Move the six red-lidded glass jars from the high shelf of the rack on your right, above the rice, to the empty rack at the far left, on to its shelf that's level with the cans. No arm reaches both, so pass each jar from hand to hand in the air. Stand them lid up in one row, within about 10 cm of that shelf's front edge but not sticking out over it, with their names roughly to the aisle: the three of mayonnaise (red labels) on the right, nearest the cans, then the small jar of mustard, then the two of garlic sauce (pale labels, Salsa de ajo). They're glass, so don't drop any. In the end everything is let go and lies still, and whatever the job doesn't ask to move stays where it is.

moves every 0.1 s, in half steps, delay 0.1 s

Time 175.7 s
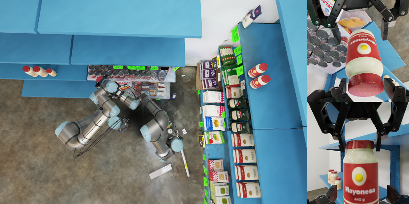C578 R408847357418501557557500582087 L400830363451576542435500424069

R503492497
R502494499
R502496499
hold
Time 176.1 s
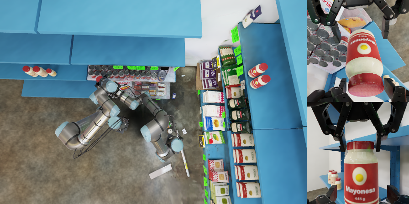C578 R408846357418501557557500582087 L399830363451576542435500424069

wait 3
L497502499
L489508498496498499490
L477516495490496497490
L461528493487494494490
L444540492482492492490
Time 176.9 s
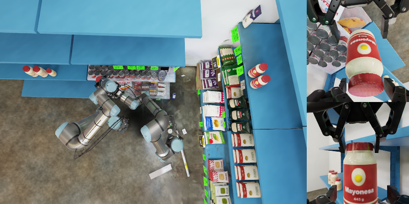C578 R409846357418500557557500582087 L398830363451577541435500424069

L426548490481492490490
L411554489480492486490
L396558488482492485490
L380558485483492483490
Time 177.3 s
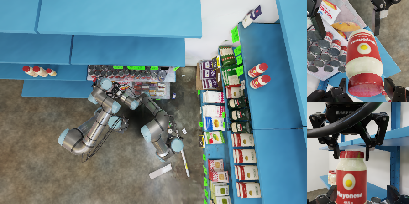C578 R409846357418500557557500582087 L390835362453582533438496422069

L368558481488494483490
L355556475492496484490
L346552468497498486490
L342546461501500491490
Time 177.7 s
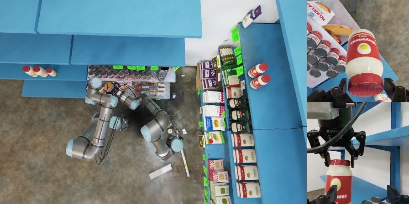C578 R409846357418501557557500582087 L375842360458587527440496420069

L343540452504502494490
L349532445506504498490
L360526441507504502490
L375520442508504504490
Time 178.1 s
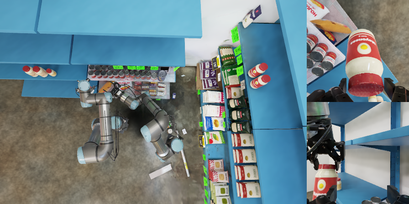C578 R409846357418501557557500582087 L355847354461588528439499421069

L398516447506502504490
L424510459506502504490
L452508472
L473504484
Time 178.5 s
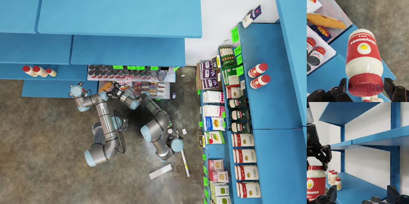C578 R409846357418501557557500582087 L343849348460586531439500421069

L487504492
L494502496
L497502497
hold
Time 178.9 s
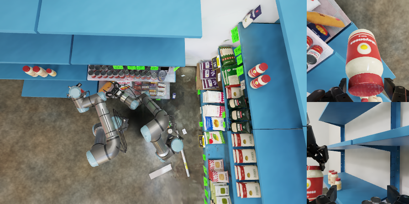C578 R409846357418501557557500582087 L341849347460586531438500421069

hold
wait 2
L499502504500502500490
L498510518499508498490
L496520537499518496490
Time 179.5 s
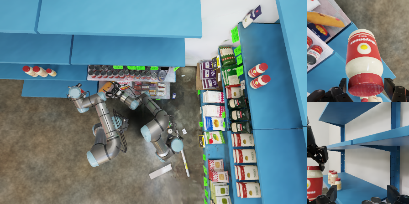C578 R409846357418501557557500582087 L341849347460586532438500422069

L492534562498530494490
L487546583500544494490
L481558602502554495490
L473566616507564495490
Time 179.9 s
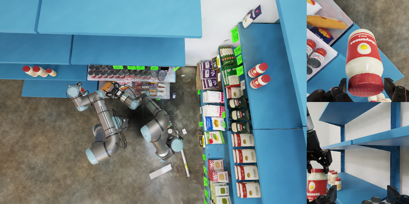C578 R409846357418501557557500582087 L341853353466587535430501429069

L467572622512572498490
L461578622515576501490
L456578615519578506490
L453578606522576509490
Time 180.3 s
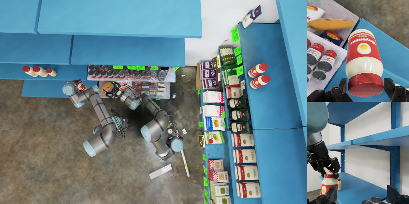C578 R409846357418501557557500582087 L337862368479586546413504452069

L450574592526572512490
L453568578526566514490
L456560562524558515490
L464550547522548515490
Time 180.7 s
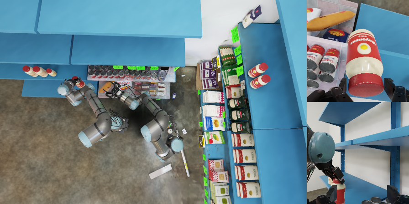C578 R409846357418501557557500582087 L332872379492581559402504481069

L473536533517536513490
L482522521512522509490
L489510512508512504490
L494504508505506502490
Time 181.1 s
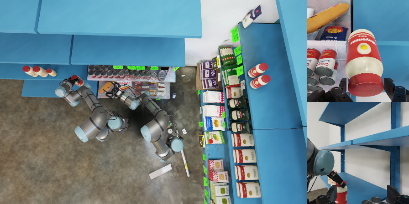C578 R409846357418501557557500582087 L328877384498575566400499498069

L498500505
L499498503
hold
hold
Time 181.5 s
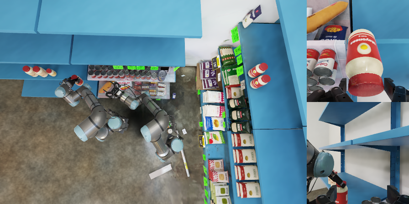C578 R409846357418501557557500582087 L328877384499574567400499499069

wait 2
R518490508500504500500
R566466530500514500500
R639432557500528500500
R728398580500546500500
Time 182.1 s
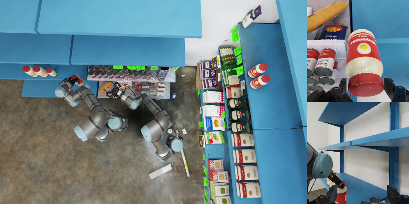C578 R411844358419500559559500581087 L328877384499574567400499499069

R703410568500540500500
R768392568500554500500
R705422546500540500500
R772408537500554500500
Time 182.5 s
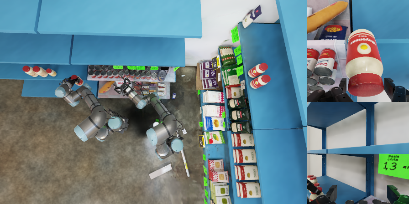C578 R440831368433500574574500567087 L328877384498574567400499499069

R711432520500542500500
R778422505500556500500
R716444498500544500500
R773442475500558500500
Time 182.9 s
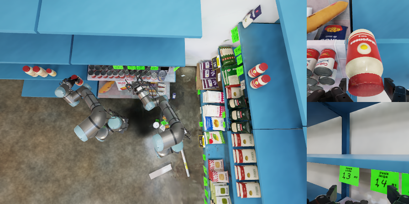C578 R470821370449500586586500551087 L328877384498574567400499499069

R710460474500544500500
R754460450500556500500
R772468424500562500500
R721478434498550501500
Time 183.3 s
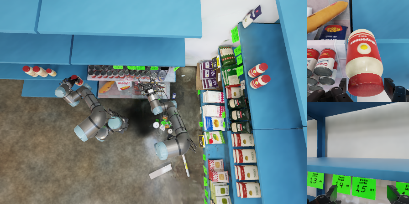C578 R495816367466500594594499534087 L328877384498574567400499499069

R720488420498552501500
R690498420498546501500
R655504428498538501500
R606506447500528500500
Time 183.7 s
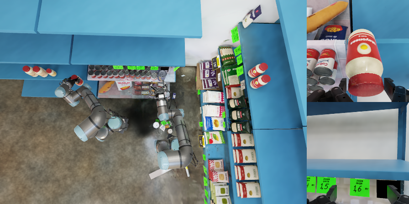C578 R524813357489500599599500511087 L328877384499574567400499499069

R564506466500516500500
R534506482500510500500
R516504492
R509504497
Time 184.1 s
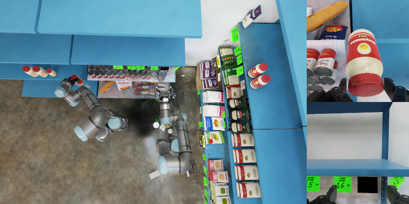C578 R532814353496500600600500504087 L328877384498574567400499499069

R506502498
hold
hold
hold
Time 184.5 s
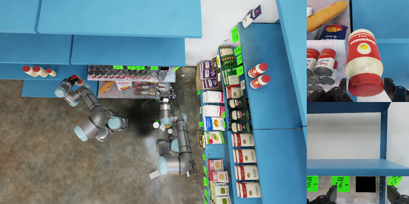C578 R533814352497500600600500503087 L328877384498574567400499499069

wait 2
R510498509
R546492528500510500500
R602482559500522500500
R674472589500536500500
R754462611500552500500
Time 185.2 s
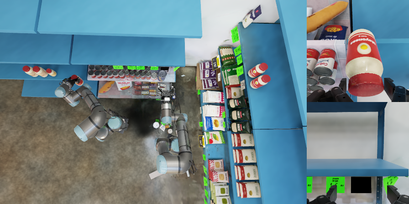C578 R540813357502500600600500498087 L328877384499574567400499499069

R719468590500544500500
R778462590500554500500
R712472560500540500500
R783466556500552500500
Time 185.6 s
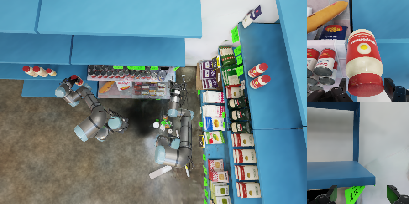C578 R566810367521500598598500479087 L328877384499574567400499499069

R722474538500540500500
R802466526500552500500
R736474514500540500500
R815468492500554500500
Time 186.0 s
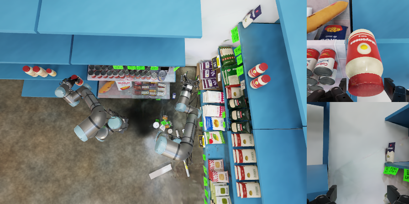C578 R601806373541500591591500459087 L328877384499574567400499499069

R744476488500540500500
R815472456500552500500
R743478460500540500500
R803476426500550500500
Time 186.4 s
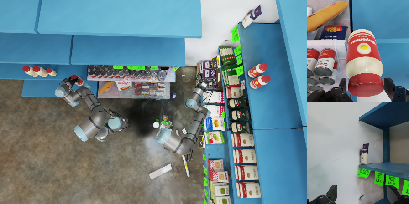C578 R630803372556501583583500444087 L328877384499574567400499499069

R730482437500538500500
R777480401500548500500
R709484419500536500500
R743482388499542498500
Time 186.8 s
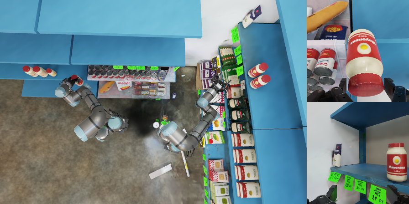C578 R665800362572501569569500428087 L328877384498574567400499499069

R749482369499544498500
R697486392501536497500
R681488389500532500500
R636492411500524500500
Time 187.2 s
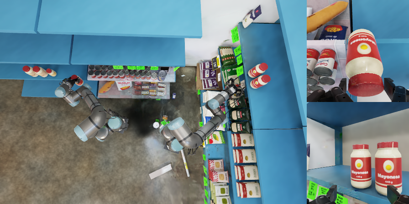C578 R692799348582500557557499418087 L328877384498574567400499499069

R594494437500518500500
R558496460500510500500
R531496480
R516498490
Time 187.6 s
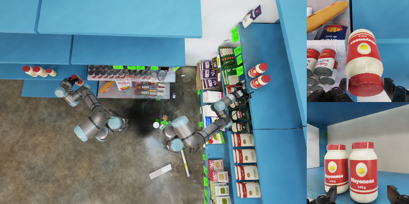C578 R702798341586501551551499414087 L328877384498574567400499499069

R508498497
R504498499
hold
hold
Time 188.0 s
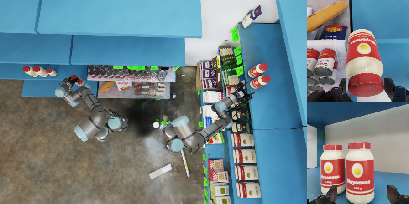C578 R703798340586501550550499414087 L328877384498574567400499499069

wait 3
R508500506 L500502513
R517500511 L500502523
R525500517 L500504536
R533500520 L499502545
R535500521 L500502547
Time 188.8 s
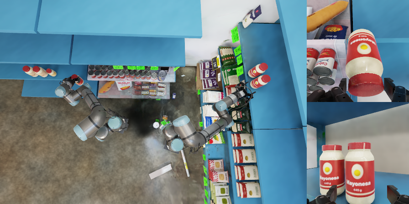C578 R705798341586500550550499414087 L328878386499575567400499499069

R538500523 L500502549
R538500523 L500502549
R538500523 L499502551
R538500523 L499502551
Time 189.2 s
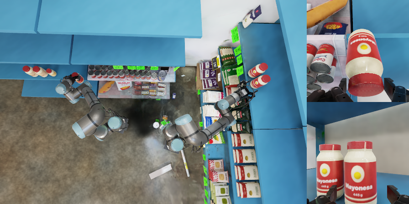C578 R710798344586500551551499414087 L328878392499575567400499499069

R538500523 L499502551
R538500523 L499502551
R538500523 L499504551
R538500523 L499504551
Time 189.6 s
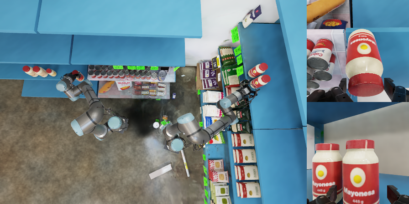C578 R714797347586500551551499414087 L328879397499575567400499499069

R538502523 L499504551
R537502521 L500504549
R535502520 L500504549
R532500518 L500510540
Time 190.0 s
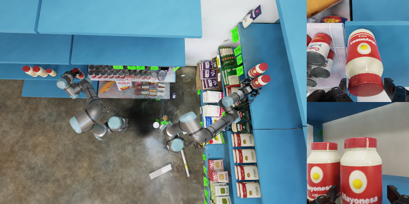C578 R719798349586500551551499414087 L328880403499575567400499499069

R529500515 L501514532
R521500512500500500460 L499516522
R513500508500500500460 L498516513
R508500504500500500460 L499510509
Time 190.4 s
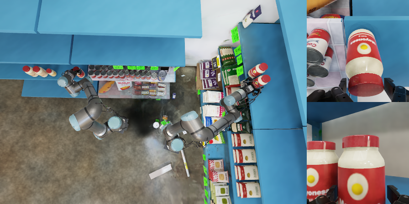C578 R722798351586500551551499414087 L328882407499575567400499499069

R503500503 L499506504
R503500501500500500460 L499504504500500500514
R500502500500500500460 L501502502500500500511
R500500500500500500460 L501502502500500500511
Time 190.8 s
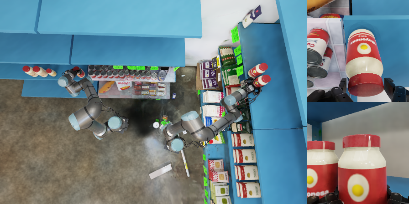C578 R723798352586500551551499414070 L328883408499574567400499499069

R500502500500500500460 L501500502500500500511
L500500500500500500509
hold
hold
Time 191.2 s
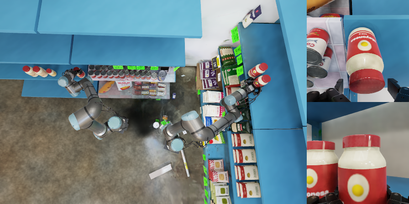C578 R723798352586500551551499414070 L328883408499574567400499499080

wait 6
R497492497
R492482496
R484476491 L500492494
R476468485 L500484487
R468462482 L500476481
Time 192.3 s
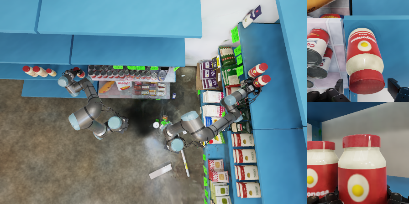C578 R723797352586501551551499414070 L328883408499575567400499499080

R465460479 L502470476
R463462479 L501468472
R462462477 L502466470
R462462477 L501468468
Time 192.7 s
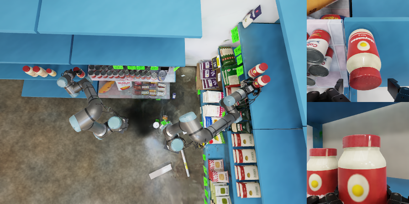C578 R718793349586501551551499414070 L328879405499575567400499499080

R462462477 L502470465
R462462477 L502472465
R462464477 L502474463
R471470483 L503480471
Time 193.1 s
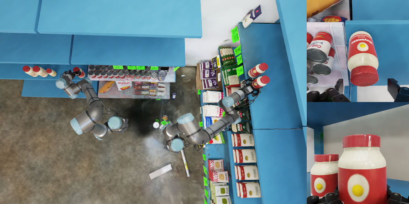C578 R714790347586501551551499414070 L328876401499575567400499499080

R471472483 L501480472
R473472484 L501482474
R476474485 L502484476
R476474485 L502484476500500500507
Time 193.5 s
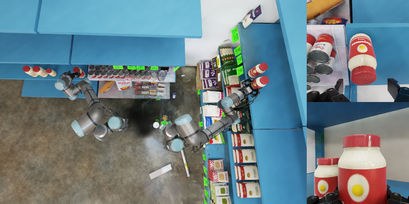C578 R711788345586501551551499414070 L328874398499575567400499499080

R476474485 L503486478500500500507
R478474487 L501486478500500500507
R478476487 L502488480502500499507
R481478488 L502488482
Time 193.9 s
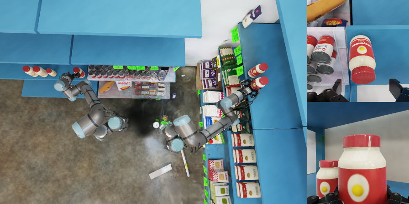C578 R709786344586501551551499414070 L328872395498575567400499499087

R481480490 L500490483
R484480491 L501490485
R484480491 L502490487
R484482491 L502492487
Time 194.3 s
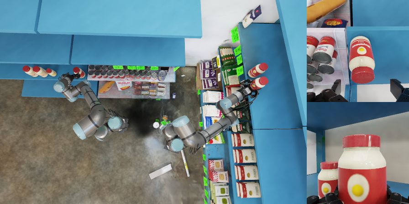C578 R707785343586501551551499414070 L328871393499574567400499499087

R487482492 L502492489
R487484494 L503494490
R489484493 L502494493
R489486493 L502496495
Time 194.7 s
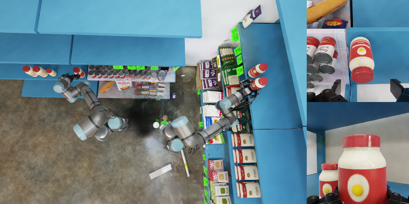C578 R706784342586501551551499414070 L328870392499574567400499499087

R489486493 L501498497
R489486493
R492486494
R492486494
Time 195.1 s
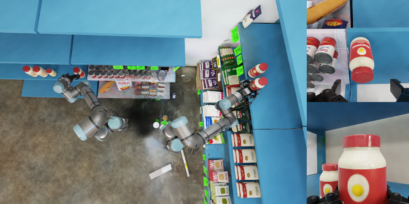C578 R705783341586501551551499414070 L328870391499574567400499499087

R492486494
R492486494
R490486495
R490486495
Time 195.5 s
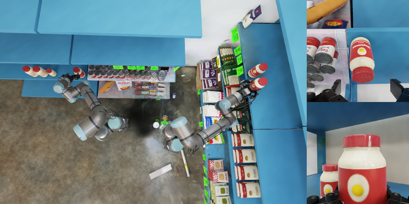C578 R704783341586501551551499414070 L328870391499574567400499499087

R490486495
R492486494
R492488496
R494488496
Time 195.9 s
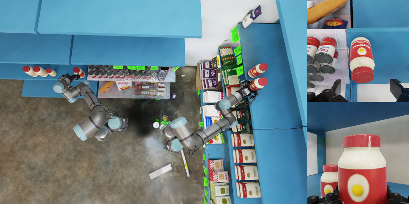C578 R704782341586501551551499414070 L328870391499574567400499499087

R495490498
R495490498
R497490497
R497492499
R499496498
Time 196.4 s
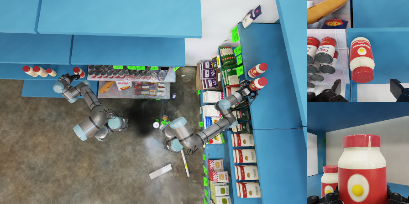C578 R703781340586501551551499414070 L328870391499574567400499499087

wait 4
L504496499498498501500
L513486495495490498500
L526470489490480495500
L543450478484466491500
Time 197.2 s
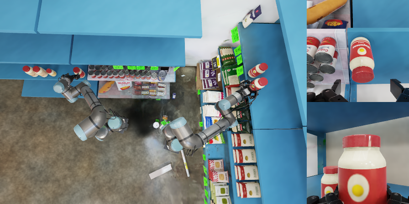C578 R703781340586500551551499414070 L328869391498574567400499498087

L555432463479454488500
L566416447477442489500
L571402430478432491500
L571392413481426494500
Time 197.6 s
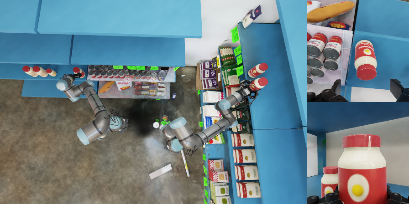C578 R703781340586500551551499414070 L335861387489581558403503477087

L564390401487426498500
L558392394492428503500
L545402395498434505500
L535416407500444506500
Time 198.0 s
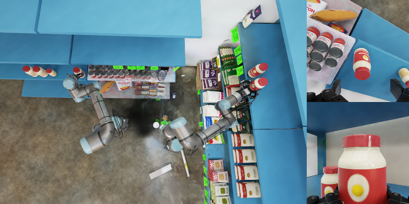C578 R703781340586500551551499414070 L343848375473584547414501448087

L523438426502458506500
L514460450501474504500
L508476469501484502500
L505488483501492502500
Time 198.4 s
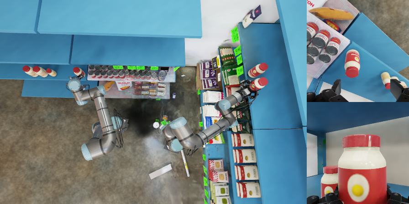C578 R703781340586500551551499414070 L345841367464583543424500436087

L502494493
L501496497
hold
hold
